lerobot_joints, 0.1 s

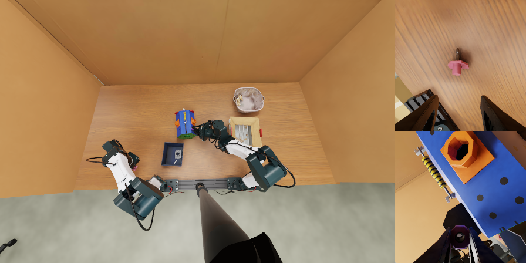R joints 32 95 37 35 -33 107, 318 48 138, 40 86 -32, -56 -5 -83, 19. L joints 46 71 45 -60 -10 -11, 114 411 85, -9 15 -98, 85 -51 -15, 43. Camera 19 35 896, 35 -1 -94, -2 -100 0
{"right_j1.pos": 31.6, "right_j2.pos": 95.1, "right_j3.pos": 37.5, "right_j4.pos": 35.3, "right_j5.pos": -32.5, "right_j6.pos": 107.0, "right_grip.pos": 21, "left_j1.pos": 46.4, "left_j2.pos": 71.4, "left_j3.pos": 45.1, "left_j4.pos": -60.1, "left_j5.pos": -9.8, "left_j6.pos": -11.2, "left_grip.pos": 46}

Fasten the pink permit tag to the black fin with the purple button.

{"right_j1.pos": 31.6, "right_j2.pos": 95.1, "right_j3.pos": 37.5, "right_j4.pos": 35.3, "right_j5.pos": -32.5, "right_j6.pos": 107.0, "right_grip.pos": 0, "left_j1.pos": 43.4, "left_j2.pos": 61.7, "left_j3.pos": 38.1, "left_j4.pos": -55.2, "left_j5.pos": -14.0, "left_j6.pos": -9.5, "left_grip.pos": 47}
